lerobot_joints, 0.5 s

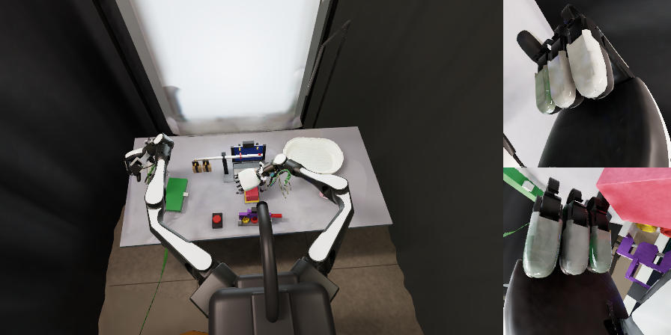R joints -20 -86 91 -106 56 3, 400 8 52, -33 -1 -94, 4 -100 -1, 78, tips 30 122 74, 33 21 84, 25 72 2, 41 69 -11, 56 66 -23. L joints 13 -77 121 45 80 33, 421 499 165, -44 -8 -90, 39 88 -27, 36, tips 28 -104 74, 31 -47 81, 11 -76 7, 25 -76 -5, 40 -76 -18. Camera -139 41 1219, 50 -3 -87, -5 -100 1
{"right_j1.pos": -20.2, "right_j2.pos": -85.5, "right_j3.pos": 90.7, "right_j4.pos": -106.0, "right_j5.pos": 55.6, "right_j6.pos": 2.9, "right_grip.pos": 83, "right_thumb_x.pos": 30.4, "right_thumb_y.pos": 122.0, "right_thumb_z.pos": 74.1, "right_index_x.pos": 33.2, "right_index_y.pos": 21.2, "right_index_z.pos": 83.7, "right_middle_x.pos": 25.0, "right_middle_y.pos": 71.7, "right_middle_z.pos": 1.7, "right_ring_x.pos": 40.7, "right_ring_y.pos": 68.7, "right_ring_z.pos": -10.6, "right_little_x.pos": 56.1, "right_little_y.pos": 65.7, "right_little_z.pos": -22.8, "left_j1.pos": 12.8, "left_j2.pos": -76.6, "left_j3.pos": 121.4, "left_j4.pos": 45.4, "left_j5.pos": 80.5, "left_j6.pos": 32.8, "left_grip.pos": 37, "left_thumb_x.pos": 28.4, "left_thumb_y.pos": -104.0, "left_thumb_z.pos": 74.0, "left_index_x.pos": 31.4, "left_index_y.pos": -46.5, "left_index_z.pos": 81.2, "left_middle_x.pos": 10.8, "left_middle_y.pos": -76.3, "left_middle_z.pos": 7.1, "left_ring_x.pos": 25.3, "left_ring_y.pos": -76.4, "left_ring_z.pos": -5.0, "left_little_x.pos": 40.5, "left_little_y.pos": -76.1, "left_little_z.pos": -17.8}

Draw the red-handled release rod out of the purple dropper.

{"right_j1.pos": -16.7, "right_j2.pos": -81.2, "right_j3.pos": 84.3, "right_j4.pos": -109.3, "right_j5.pos": 55.1, "right_j6.pos": 7.5, "right_grip.pos": 91, "right_thumb_x.pos": 30.3, "right_thumb_y.pos": 122.6, "right_thumb_z.pos": 74.0, "right_index_x.pos": 33.2, "right_index_y.pos": 21.2, "right_index_z.pos": 83.7, "right_middle_x.pos": 25.0, "right_middle_y.pos": 71.7, "right_middle_z.pos": 1.7, "right_ring_x.pos": 40.7, "right_ring_y.pos": 68.7, "right_ring_z.pos": -10.5, "right_little_x.pos": 56.1, "right_little_y.pos": 65.7, "right_little_z.pos": -22.8, "left_j1.pos": 12.8, "left_j2.pos": -76.6, "left_j3.pos": 121.4, "left_j4.pos": 45.4, "left_j5.pos": 80.5, "left_j6.pos": 32.8, "left_grip.pos": 43, "left_thumb_x.pos": 28.5, "left_thumb_y.pos": -103.2, "left_thumb_z.pos": 73.8, "left_index_x.pos": 31.5, "left_index_y.pos": -47.1, "left_index_z.pos": 81.0, "left_middle_x.pos": 10.8, "left_middle_y.pos": -76.3, "left_middle_z.pos": 7.1, "left_ring_x.pos": 25.3, "left_ring_y.pos": -76.4, "left_ring_z.pos": -5.0, "left_little_x.pos": 40.5, "left_little_y.pos": -76.1, "left_little_z.pos": -17.8}
